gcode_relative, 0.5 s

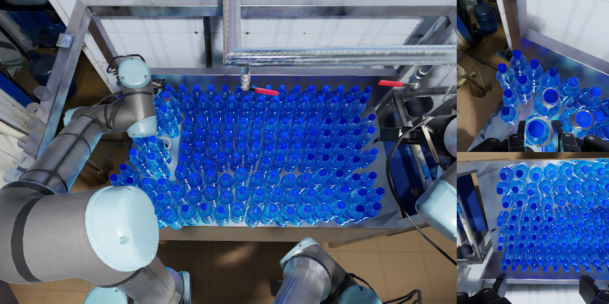R 370 -379 518, 48 -3 -88, 3 100 -2, 88. L 651 315 255, 38 22 -90, 50 -87 0, 34. Camera 82 2 1064, 41 1 -91, 1 -100 -1

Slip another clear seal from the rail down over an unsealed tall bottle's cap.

T2 G91 G1 X-0.1 Y0.2 Z-1.1 A0.0 B0.0 C0.0 S0.0
